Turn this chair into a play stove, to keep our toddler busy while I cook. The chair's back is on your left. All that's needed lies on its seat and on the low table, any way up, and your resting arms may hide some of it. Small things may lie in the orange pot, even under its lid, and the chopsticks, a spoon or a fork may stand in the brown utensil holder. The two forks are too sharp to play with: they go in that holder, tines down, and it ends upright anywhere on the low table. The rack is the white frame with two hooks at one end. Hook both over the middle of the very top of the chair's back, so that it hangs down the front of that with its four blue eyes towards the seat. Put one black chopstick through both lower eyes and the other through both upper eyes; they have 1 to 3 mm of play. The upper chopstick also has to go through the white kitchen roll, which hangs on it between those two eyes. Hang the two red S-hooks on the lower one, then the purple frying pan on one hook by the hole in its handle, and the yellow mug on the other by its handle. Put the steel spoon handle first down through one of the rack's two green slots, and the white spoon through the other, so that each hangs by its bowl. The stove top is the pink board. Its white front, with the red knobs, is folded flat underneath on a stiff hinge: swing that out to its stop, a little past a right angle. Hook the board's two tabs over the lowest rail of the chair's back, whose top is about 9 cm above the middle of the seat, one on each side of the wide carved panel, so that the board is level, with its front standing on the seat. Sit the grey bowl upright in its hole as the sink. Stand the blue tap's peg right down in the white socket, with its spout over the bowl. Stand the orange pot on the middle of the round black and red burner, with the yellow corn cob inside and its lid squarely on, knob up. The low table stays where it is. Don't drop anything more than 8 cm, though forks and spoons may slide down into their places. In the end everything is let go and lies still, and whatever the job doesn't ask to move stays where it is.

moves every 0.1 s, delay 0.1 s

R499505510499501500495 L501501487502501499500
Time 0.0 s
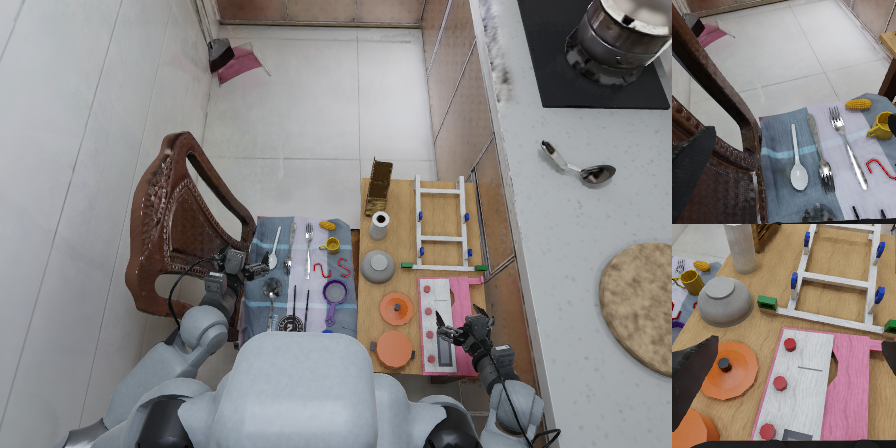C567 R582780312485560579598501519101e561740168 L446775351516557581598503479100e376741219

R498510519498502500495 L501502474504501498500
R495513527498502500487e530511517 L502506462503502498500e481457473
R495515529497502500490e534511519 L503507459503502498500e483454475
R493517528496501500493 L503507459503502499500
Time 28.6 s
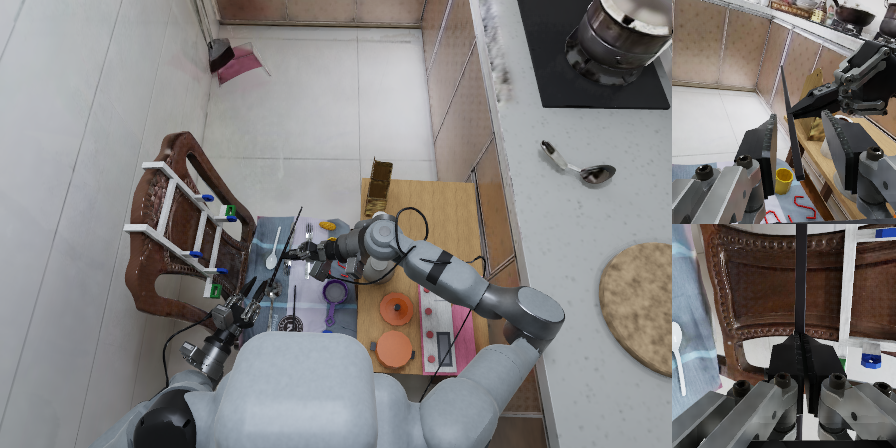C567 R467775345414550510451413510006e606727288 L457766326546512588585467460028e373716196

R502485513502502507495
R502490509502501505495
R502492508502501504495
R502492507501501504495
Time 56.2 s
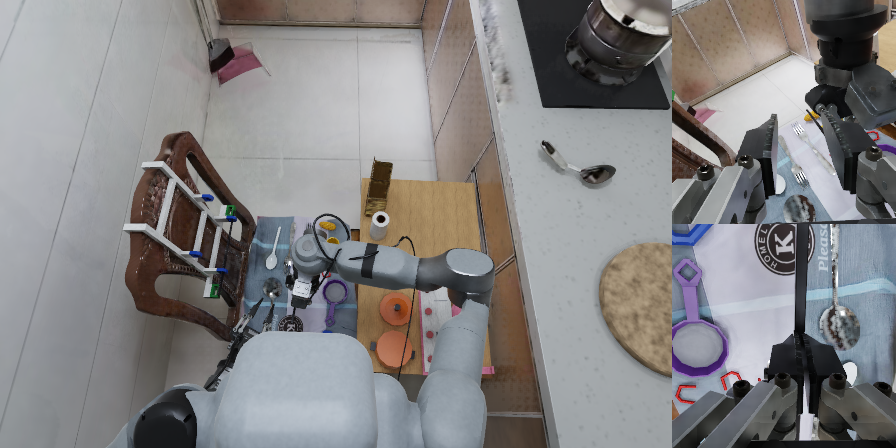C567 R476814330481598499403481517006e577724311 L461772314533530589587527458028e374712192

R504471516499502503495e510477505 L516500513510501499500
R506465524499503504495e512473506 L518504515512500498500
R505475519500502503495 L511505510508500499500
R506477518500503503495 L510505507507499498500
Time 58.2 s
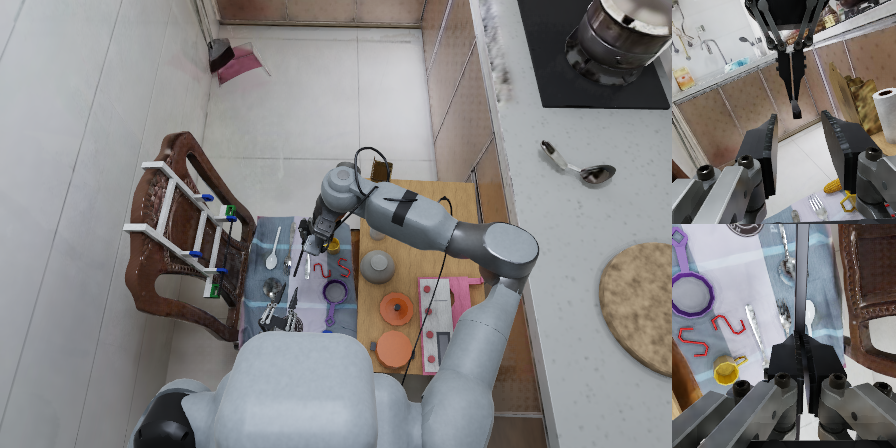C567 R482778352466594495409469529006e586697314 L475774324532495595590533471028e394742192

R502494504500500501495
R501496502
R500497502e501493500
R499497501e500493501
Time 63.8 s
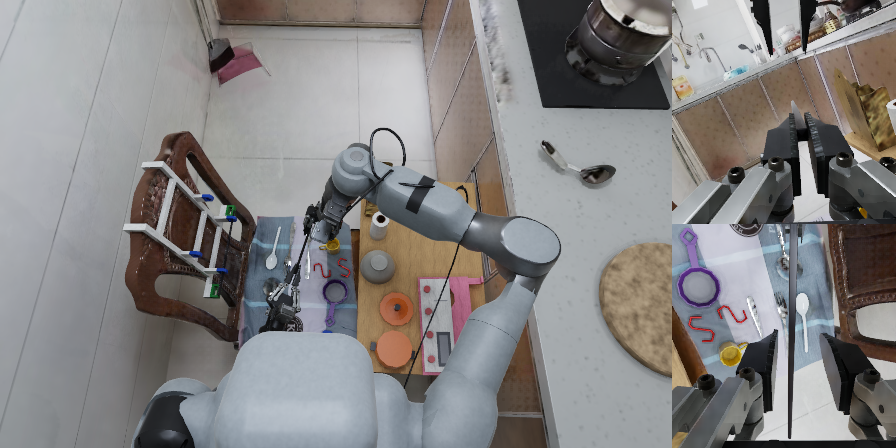C567 R487763354465594496410468529030e590686312 L479773338533492594590534471006e399752201

R502501500
hold
hold
hold
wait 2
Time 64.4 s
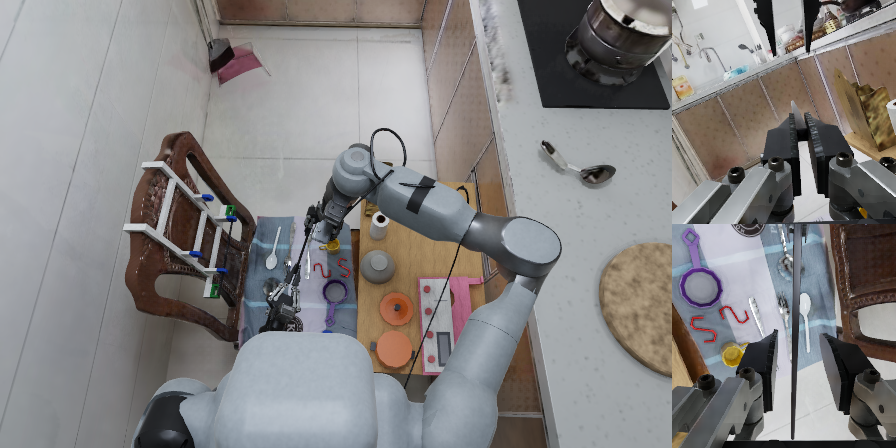C567 R487763353465594495410468529030e591686312 L479773338533492594590534471006e398752201

hold
R506505502503499499500 L491494495499500496495
R512510504507497499500 L482488490499501492495
R518515504510496498507 L476483486498501490495
R519517503511496498507 L473482485498501489495
R518518501510495498505 L473481484498501489495
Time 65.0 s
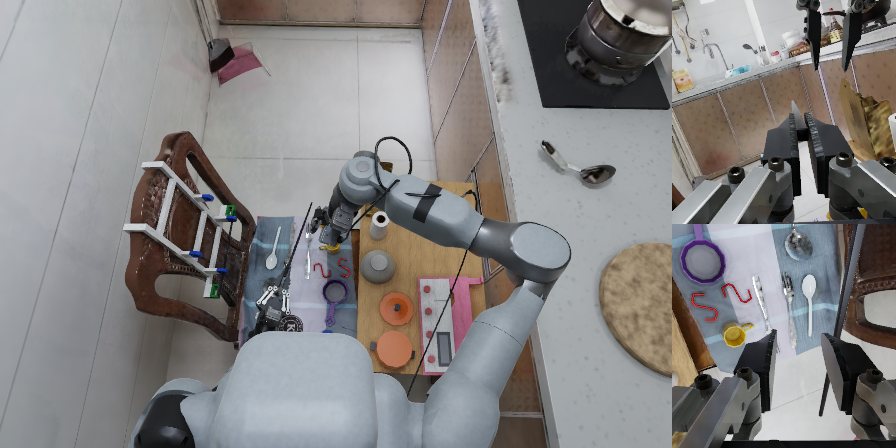C567 R492767357467594505408466522034e595687309 L472769334533490594593522470006e393746199

R518518501510495498507 L473482484498501490495
R519517502510495498506 L473481484498502489495
R519517502510495498500 L473482484498502489495
R518518503510495498506 L474482484498501490495
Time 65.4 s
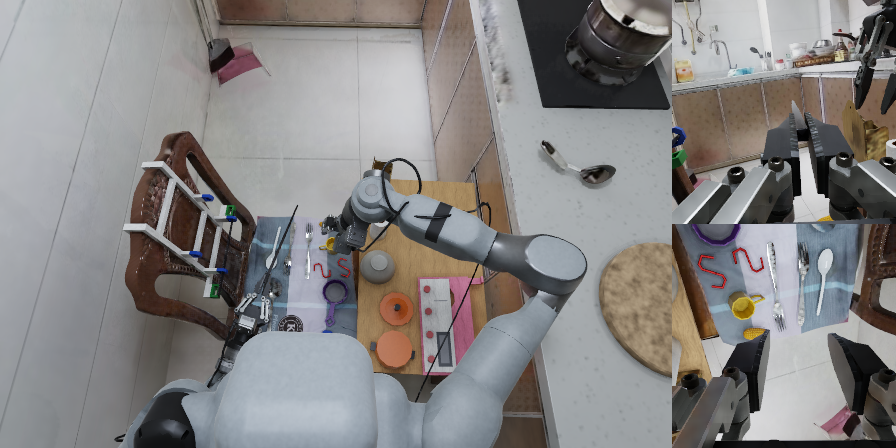C567 R500773359468593518406466510041e602689304 L460761328532487594595506468006e382733197

R518518502510495498505 L473482484497501489495
R519518501510495498500 L473482484497501489495
R519518502510495498506 L474483483498501489495
R519519502511495498505 L474484481498501488495
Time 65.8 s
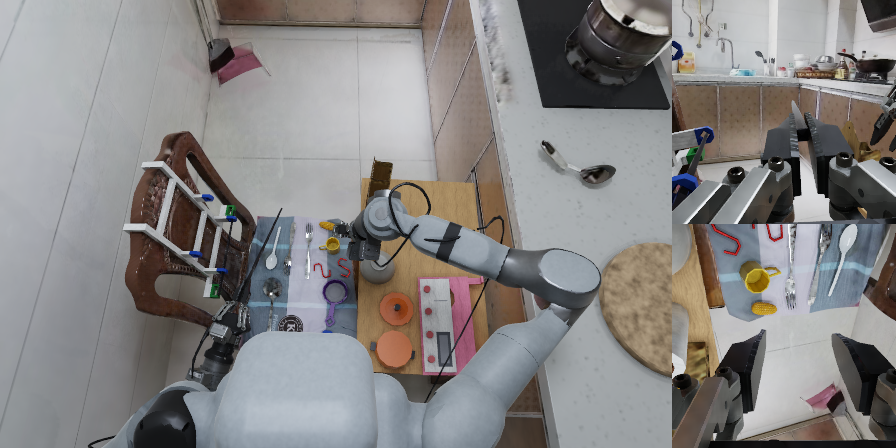C567 R508780362469590531405468498046e609692297 L451754322532484593593489466006e375719195

R518518502510496498500e515515481 L467483481498498488495e565483425
R520520501510495498506e515516479 L467483478498496488495e554476445
R520520504512494499505 L472485475497496488495
R518517501509496499500 L480490480497497490495
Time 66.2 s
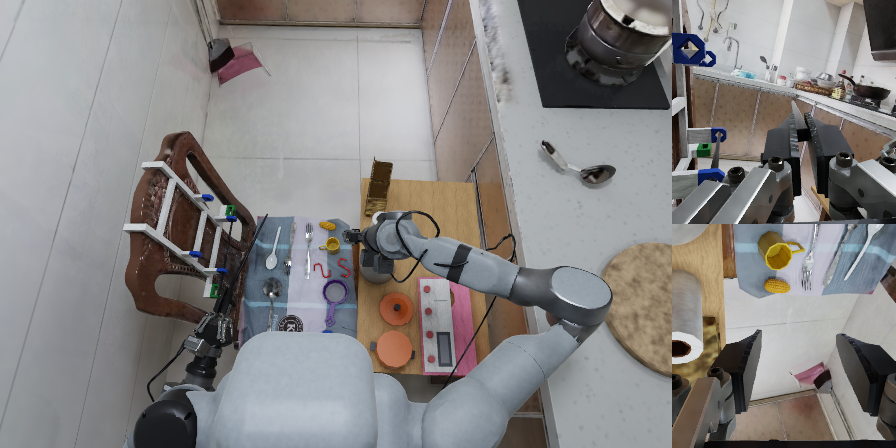C567 R516786365469584544405472486053e615697290 L440747314528481594590471467006e396712172

R519520500509496498506 L484492477496497490495e528473477
R521520505513495498506 L485492471496496487495e535469476
R519519500509497498500 L489496477497496490495
R519520500509496498506 L491498477496496490495
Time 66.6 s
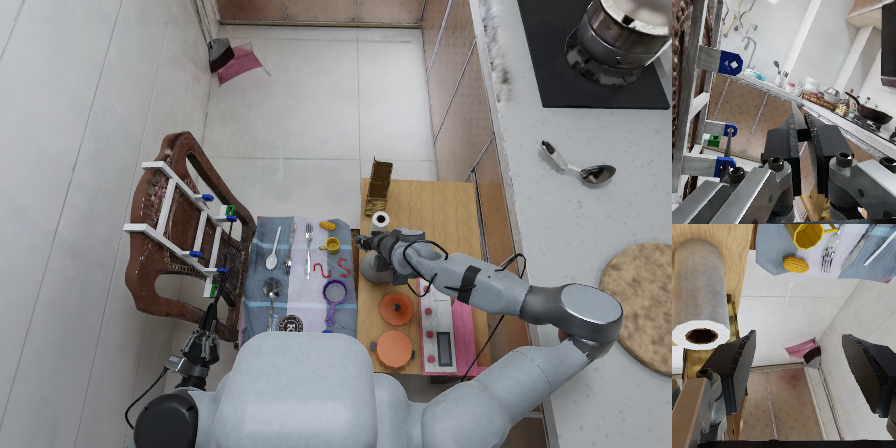C567 R524793367467577555406477476059e620700282 L434744304521481596585455473006e407700164

R520519506513494498505 L490496470495495487495e528466486
R522521501508497498500 L494499476496496490495e535474485
R521521502508497498506 L492498476496495490495
R523518509513495497505 L489496470496495487495
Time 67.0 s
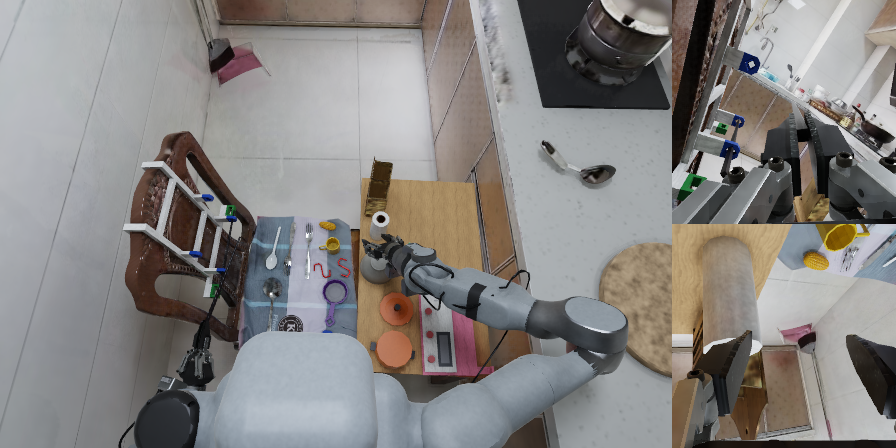C567 R531799369464568564407483466064e622702276 L431742294512483598578441480006e416690159

R523521502508497497500e504511487 L494499476496496491495e530472493
R522521502509497498506e503512488 L494500476495496491495e535473494
R521517508513495498505 L489497472496494488495
R523520504508497497500 L492499476496496490495
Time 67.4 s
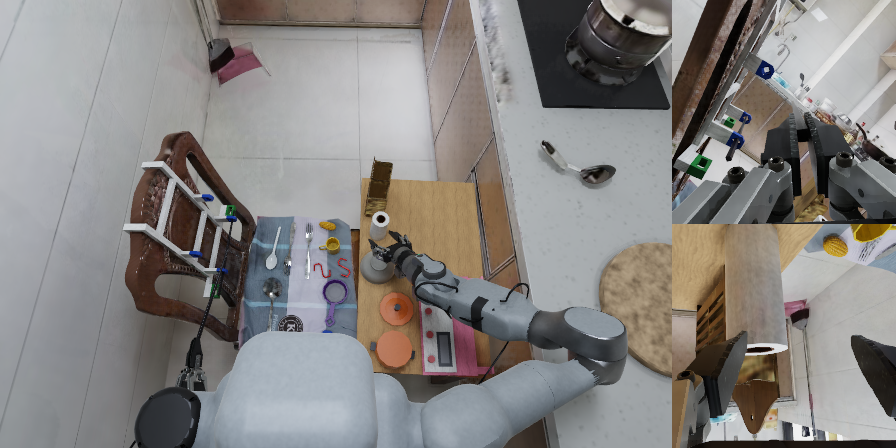C567 R538805372461557572410492458071e624706272 L428741284503486599569429488006e425679158

R518517502505499498500 L492500481496497492495
R511509504506498499500 L490499483497497492495
R510510501504498499500 L491499484497497493495
R508509501503499499500 L493500487497498494495
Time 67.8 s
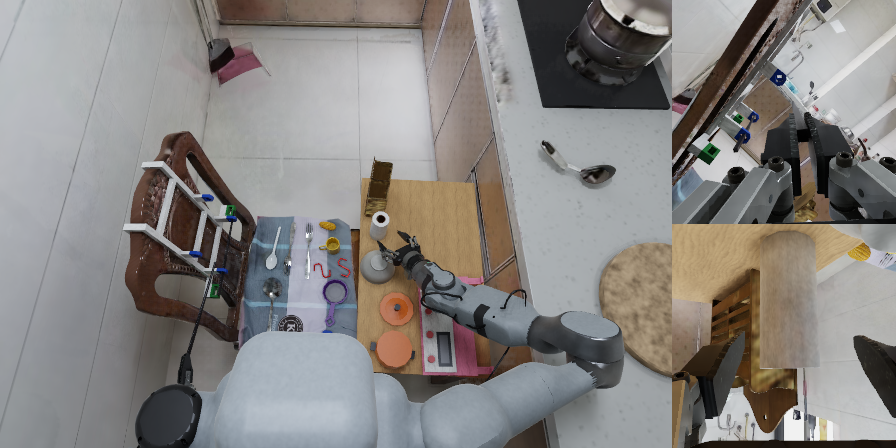C567 R544810373460551576411498455072e624708271 L424740276497490599560420494006e427669159

R504504502 L493501495498499497495
R500503500 L493501501
L493500503
L494500503e491501502
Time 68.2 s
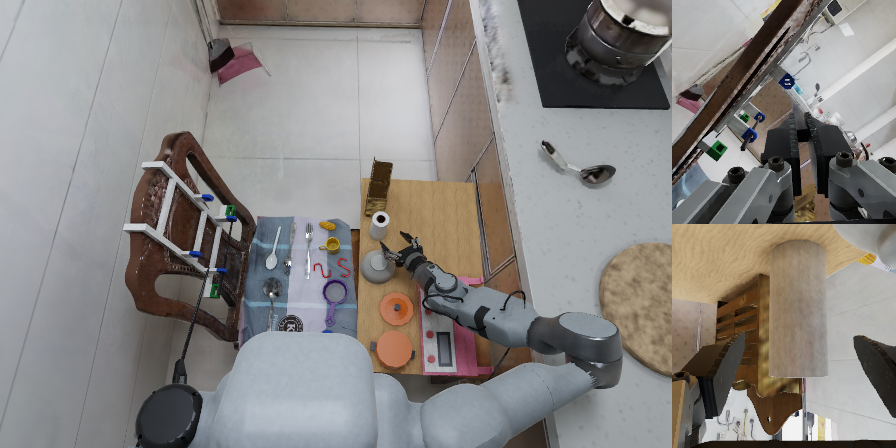C567 R546811374460550577411499454072e624709271 L421740274495492600557418496006e426665160

L494500503e491501501
L495500504
L495500504
L497499503
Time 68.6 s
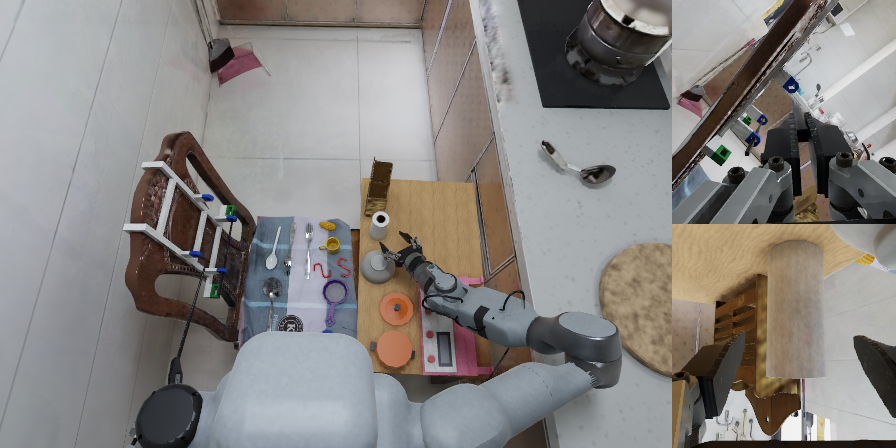C567 R546811373460550577411499454072e623709271 L419740275495492600557418496006e424666160

L498499501
hold
hold
hold
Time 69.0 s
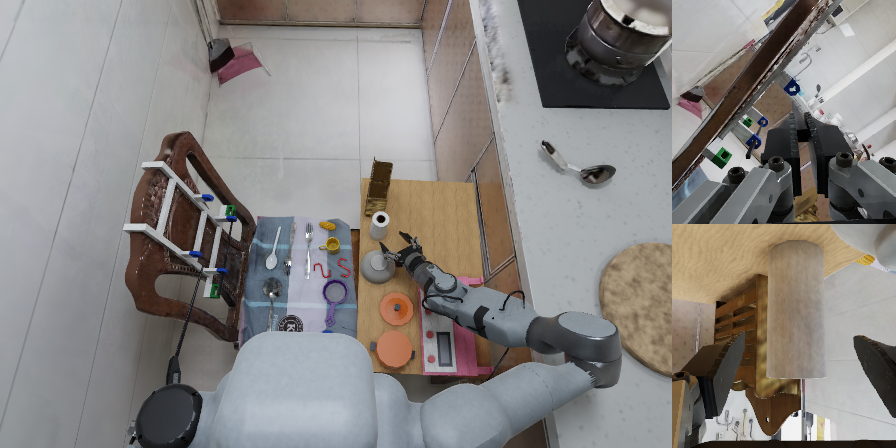C567 R546811374460550577411499454072e623709272 L418740276495492600557418496006e424666160

hold
R497504507
R493508513
R490511518
R492511518
R494509516
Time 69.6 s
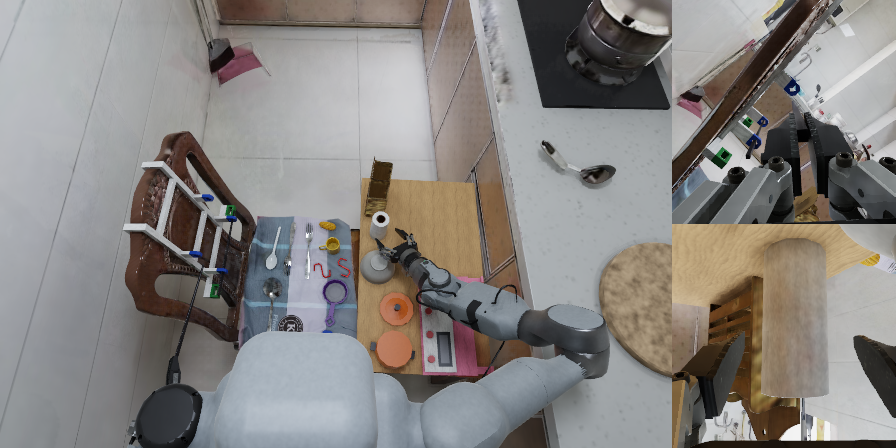C567 R542815378460550577411499454072e620712276 L418740276495492600557418496006e424666160

R496507513
R496506511
R496505508
R497504507
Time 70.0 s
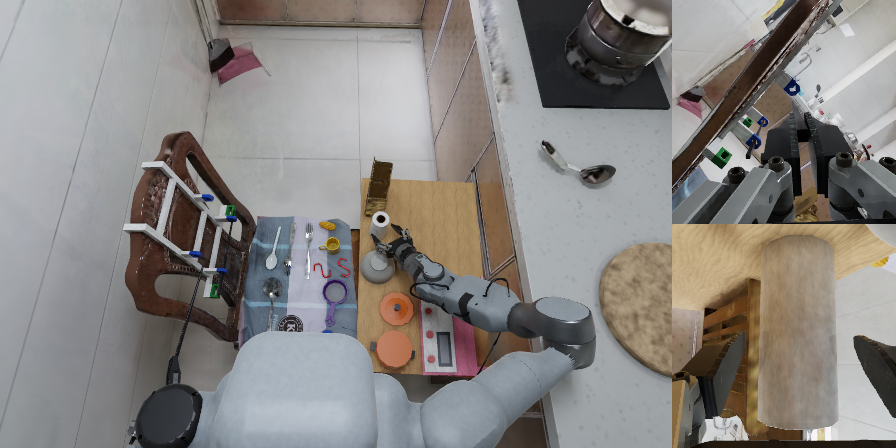C567 R540818383460550577411500454072e617715280 L418740276495492600557418496006e424666160

R498503506
R498503505
R498503505
R497503505
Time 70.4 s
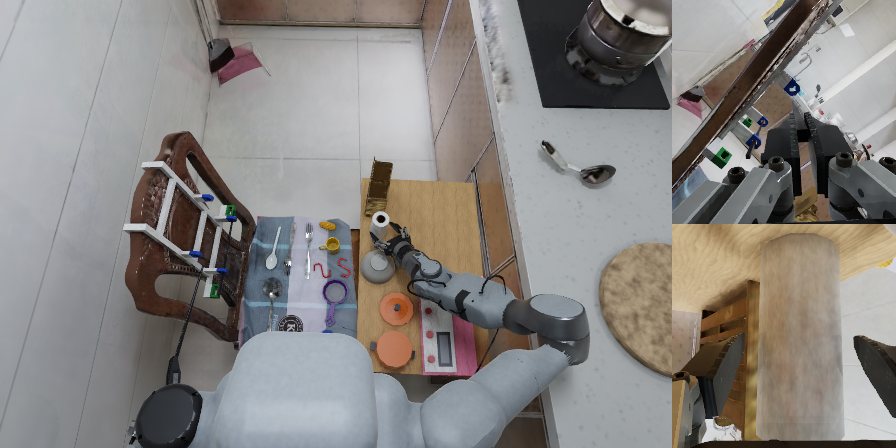C567 R539819385460550577411500454072e615716282 L418740276495492600557418496006e424666160

R497502505
R499501503500500500460
R500500501500500500460
R500499500500500500460
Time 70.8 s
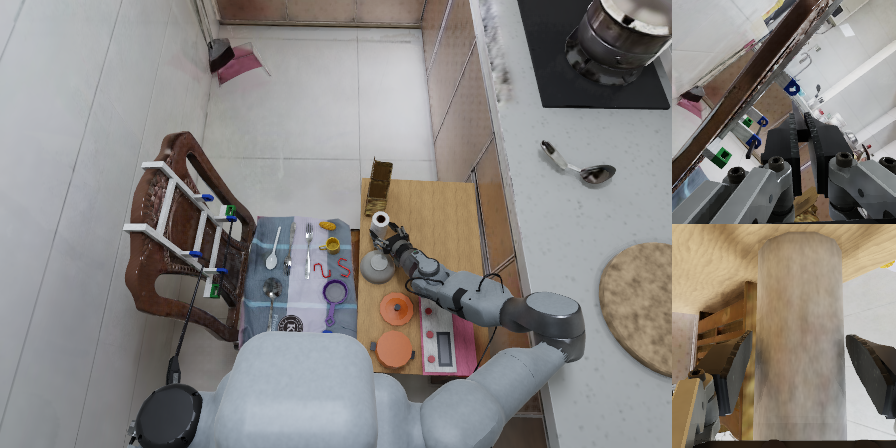C567 R539820387460550577411500454057e614717283 L418740276495492600557418496006e424666160

R500499500500500500460
R500499500500500500460
R500499500500500500460
hold
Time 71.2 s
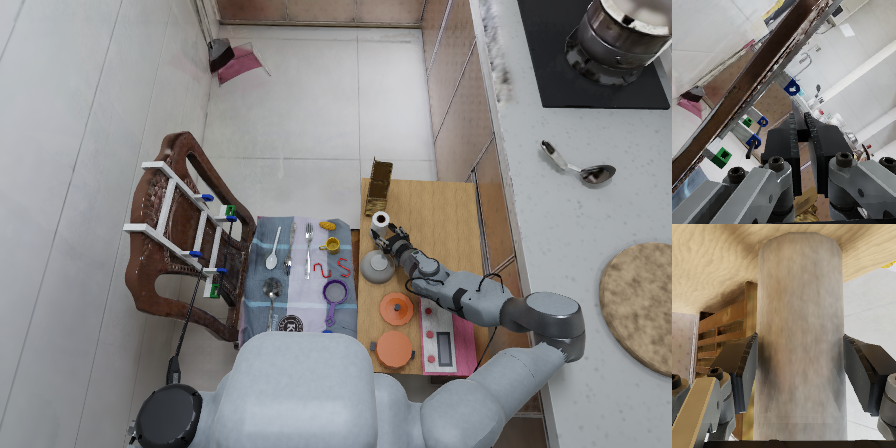C567 R538820387460550577411500454052e615716283 L418740276495492600557418496006e424666160

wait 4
R500489500
R500479500
R492465499504498499490
R484458497506497498490
R470462490510494495490
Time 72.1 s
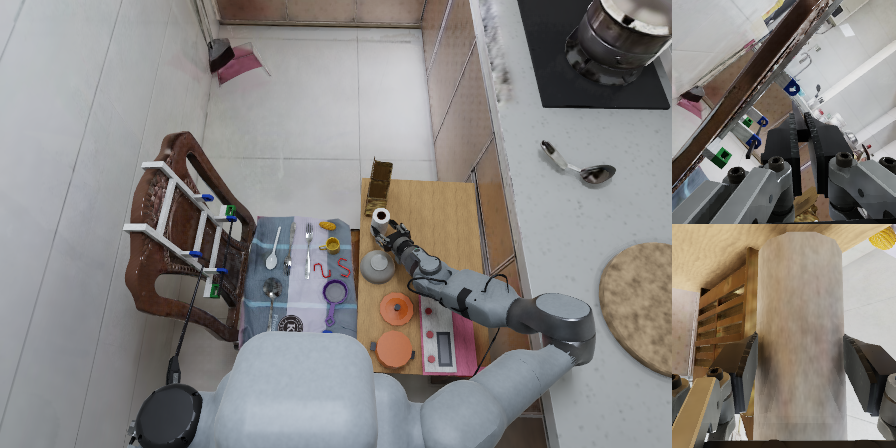C567 R538811386460548578412503453052e617713281 L418740276495492600557418496006e424666160

R462468486513492493490
R457475482513492492490e497507502
R457474483514492492490e495509503
R457473484514492493490
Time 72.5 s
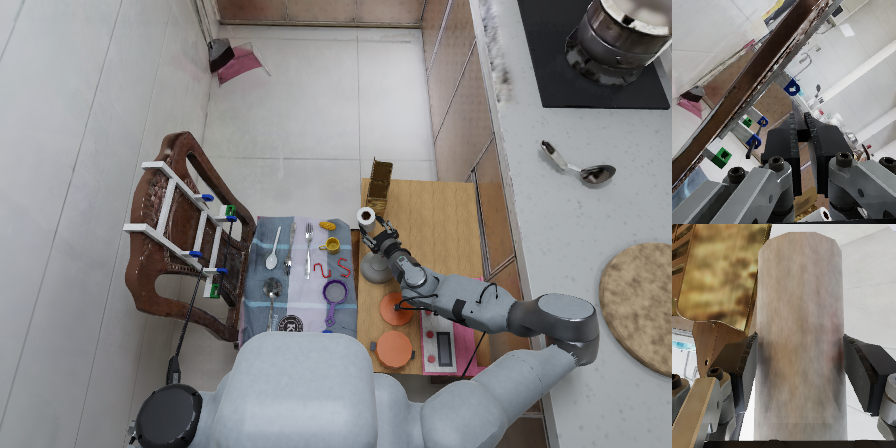C567 R525797382457537582418523447052e617712282 L418740276495492600557418496006e424666160

R458475483513492493490
R458476483513492492490
R458475483513492492490
R459474484513492492490
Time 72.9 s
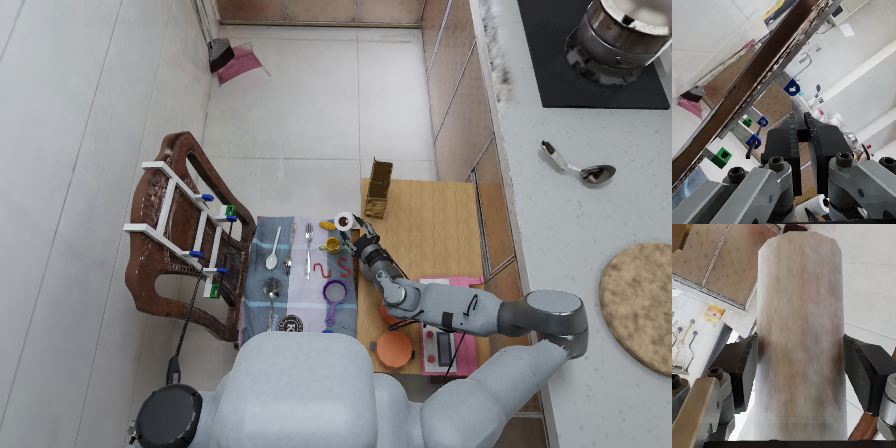C567 R509786376452525584428543446052e614714285 L418740276495492600557418496006e424666160

R460474485514492492490e490508510
R459474485514492492490e488508511
R460475485513492492490
R459474484514492492490
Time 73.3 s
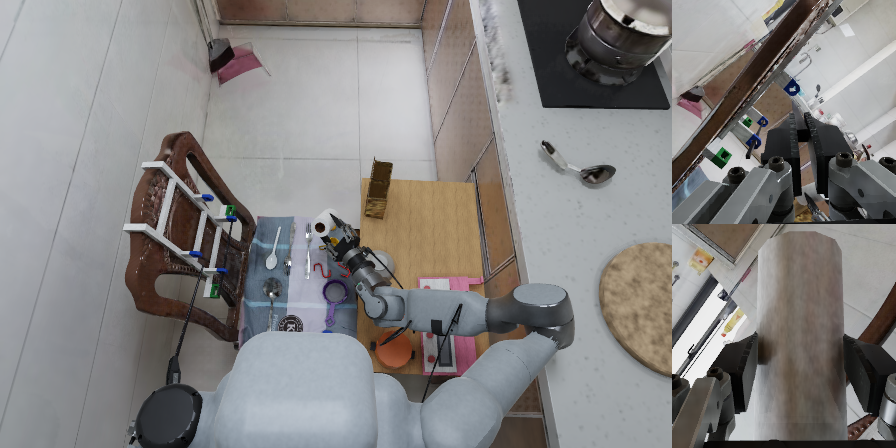C567 R494775371445514583440563450052e609716290 L418740276495492600557418496006e424666160

R461474485514492491490
R460475484513492491490
R461473485514492492490e476484530
R460473485514492492490e472479534
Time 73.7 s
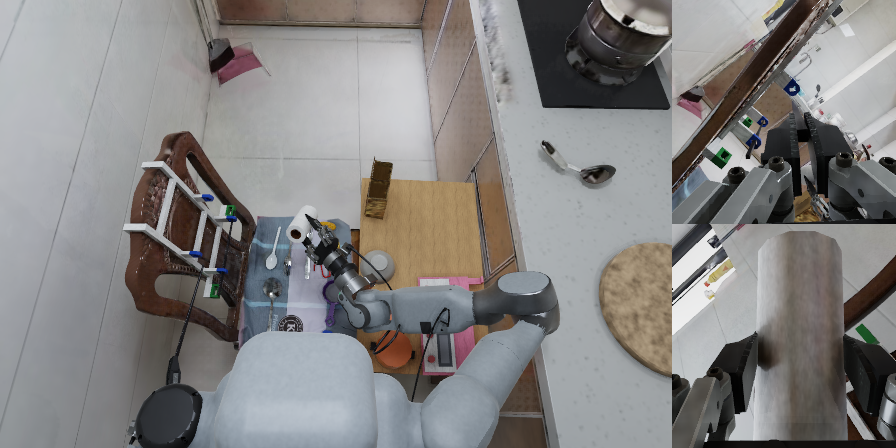C567 R479765365438505578454579459052e603716297 L418740276495492600557418496006e424666160

R460474485515491491490
R461473485515491491490
R461474485514492491490e468475528
R460474485514492491490e463468530
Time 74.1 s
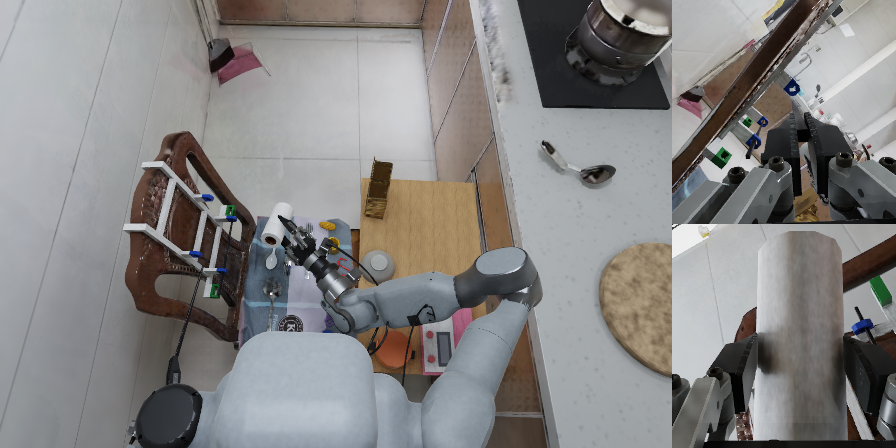C567 R463754359430497571468591473052e592708308 L418740276495492600557418496006e424666160

R460473484515492491490
R462474486515492491490
R461474485514492491490e461462520
R469478489512494492490e461460518
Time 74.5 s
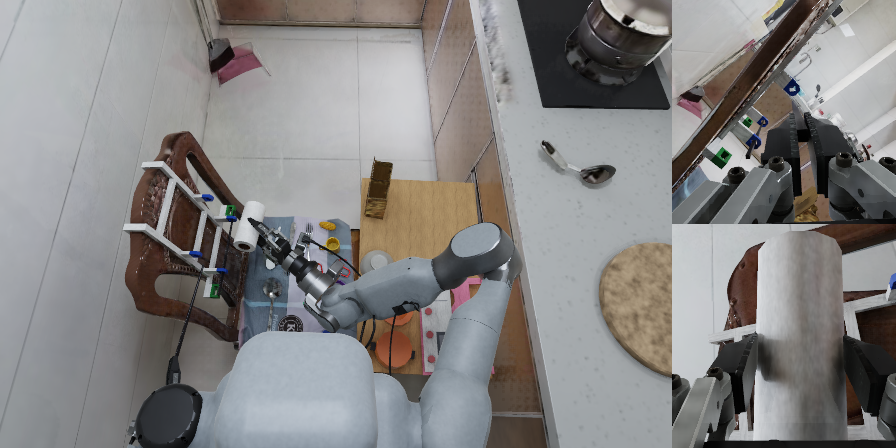C567 R448743353422492562482598490052e579698317 L418740276495492600557418496006e424666160

R475482490510494494490
R489493496505497497490
R496499499e491492502
R500503501e494495502
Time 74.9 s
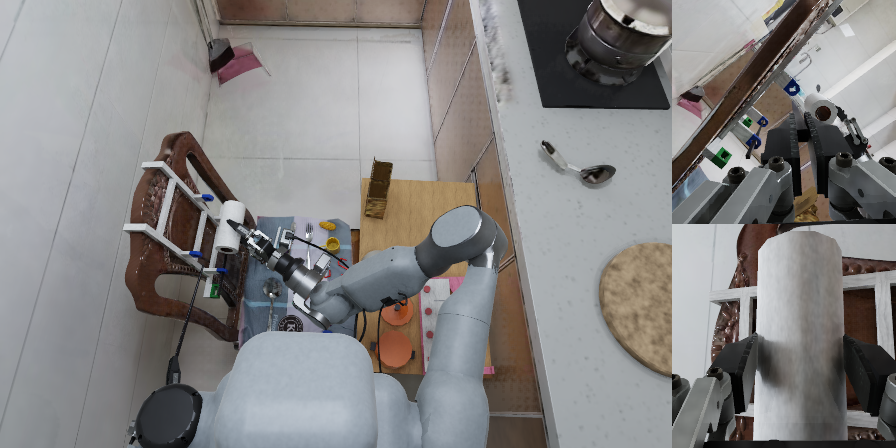C567 R440737350418490556488599500052e569687321 L418740276495492600557418496006e424666160

hold
R500502501
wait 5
R492501501 L501499502501498499495
R483502502 L501498503503496499495
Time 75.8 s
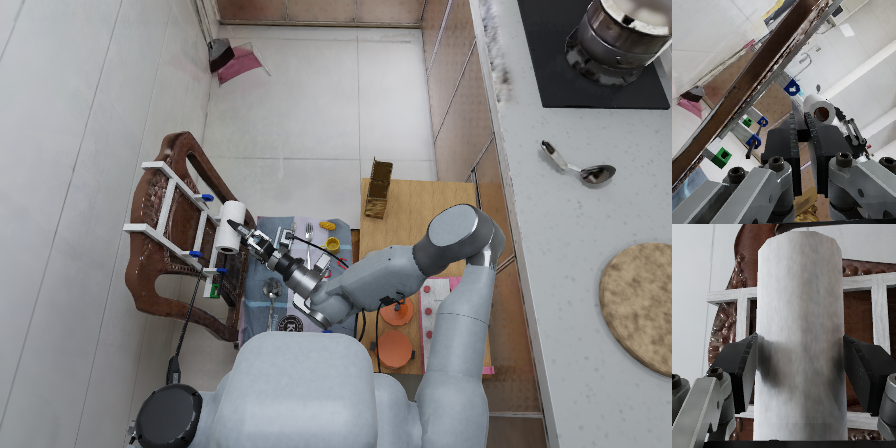C567 R440737350418491556489599500052e567686322 L418740276495492600557418496006e424666160

R476502502499499500490e471494506 L501498504504494500495
R476503502e469492506 L500499504503494500495
R484500501 L500500502502496500495
R488502502
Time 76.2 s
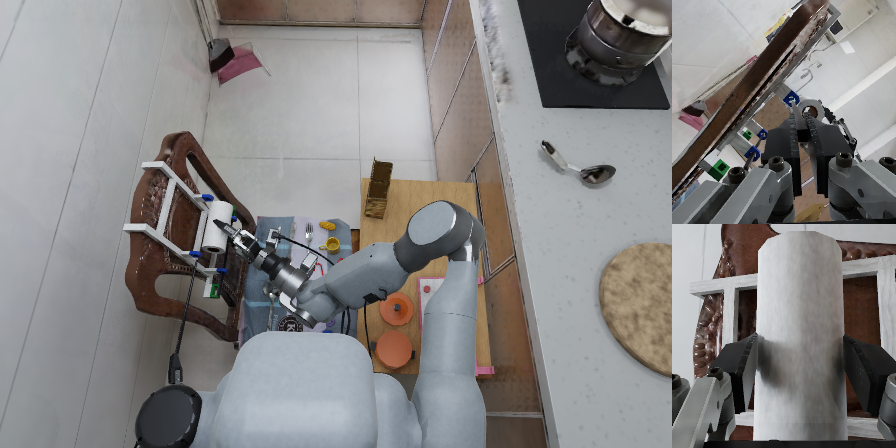C567 R431738351417491555489599499052e558685324 L418739277488488599557418497006e427670159

R487502503
R485502501
R490502501 Le496499501
R492502501 Le495499501
